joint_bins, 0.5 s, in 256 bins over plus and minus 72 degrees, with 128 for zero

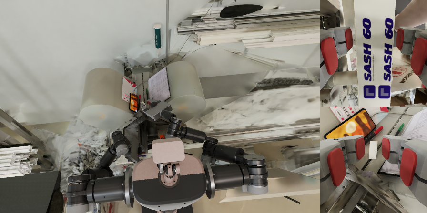R joints -54 121 -155 68 -17 -68 -135, 621 85 259, 71 41 -57, 50 -87 0, 37. L joints -105 -102 147 -120 -18 125 25, 284 142 60, -1 -25 -97, -99 13 -2, 84. Camera -197 33 1428, 56 -3 -83, -10 -99 -3

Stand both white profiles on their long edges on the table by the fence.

127 125 127 144 129 115 124 89 129 128 129 129 130 126 129 174
